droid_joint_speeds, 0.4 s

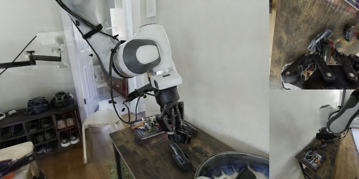R joints 24 27 -24 -123 -8 155 76, 595 -34 91, 11 -23 -97, 92 40 1, 38. Camera 296 -387 404, 39 86 -32, 90 -44 -7

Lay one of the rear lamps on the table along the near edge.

[0.32, -0.23, -0.16, -0.36, -0.15, 0.02, 0.49, 1.00]
